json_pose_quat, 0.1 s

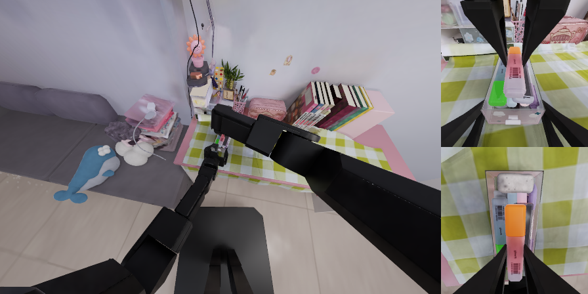R 595 11 77, 8 -2 -100, -31 -95 0, 22. L 543 30 35, 92 -30 -25, -31 -95 0, 71. Base. Camera 216 25 598, 51 0 -86, 1 -100 0
{"right": {"position": [0.595, 0.011, 0.077], "rotation": [0.005, 0.987, -0.157, 0.042], "gripper": 0.022}, "left": {"position": [0.543, 0.030, 0.035], "rotation": [0.095, 0.782, -0.123, 0.604], "gripper": 0.071}, "base": [0.000, 0.000, 0.000]}

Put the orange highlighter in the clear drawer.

{"right": {"position": [0.599, 0.011, 0.072], "rotation": [0.005, 0.986, -0.158, 0.046], "gripper": 0.000}, "left": {"position": [0.543, 0.031, 0.035], "gripper": 0.060}, "base": [0.000, 0.000, -0.001]}
